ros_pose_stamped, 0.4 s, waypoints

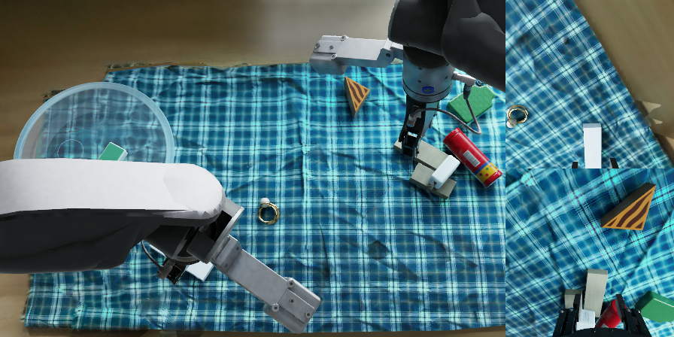R 474 -213 46, -9 -14 -99, 84 -54 0, 44. L 328 105 70, 11 14 -98, -80 60 0, 41. Camera 146 -8 865, 34 3 -94, -6 -100 -5
right_pose: {position: {x: 0.4738, y: -0.2132, z: 0.0458}, orientation: {x: 0.873, y: 0.480, z: -0.075, w: 0.041}}
right_gripper: {position: 0.0437}
left_pose: {position: {x: 0.3284, y: 0.1049, z: 0.0703}, orientation: {x: -0.448, y: 0.889, z: 0.040, w: 0.081}}
left_gripper: {position: 0.0409}

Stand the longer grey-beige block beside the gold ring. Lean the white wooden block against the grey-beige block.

right_pose: {position: {x: 0.4718, y: -0.2113, z: 0.0183}, orientation: {x: 0.893, y: 0.441, z: -0.077, w: 0.044}}
right_gripper: {position: 0.0435}
left_pose: {position: {x: 0.3320, y: 0.1116, z: 0.0292}, orientation: {x: -0.446, y: 0.891, z: 0.040, w: 0.079}}
left_gripper: {position: 0.0412}
